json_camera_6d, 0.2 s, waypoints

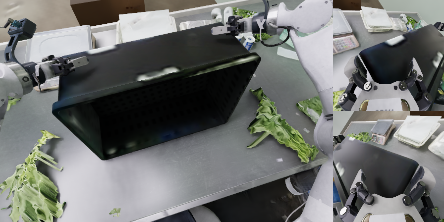R 172 -274 598, -80 -13 58, 57 -45 68, 124. L -275 -148 534, 42 -48 77, 89 4 -46, 123. Camera 798, 0 -47 -88
{"right": {"position": [0.172, -0.274, 0.598], "rotation": [-0.175, -0.881, -0.440, 0.573, -0.455, 0.682], "gripper": 0.124}, "left": {"position": [-0.275, -0.148, 0.534], "rotation": [-0.191, -0.879, -0.437, 0.886, 0.037, -0.463], "gripper": 0.123}}

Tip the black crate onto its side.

{"right": {"position": [0.175, -0.274, 0.598], "rotation": [-0.178, -0.884, -0.433, 0.564, -0.452, 0.691], "gripper": 0.126}, "left": {"position": [-0.278, -0.144, 0.533], "rotation": [-0.181, -0.882, -0.435, 0.880, 0.052, -0.472], "gripper": 0.126}}
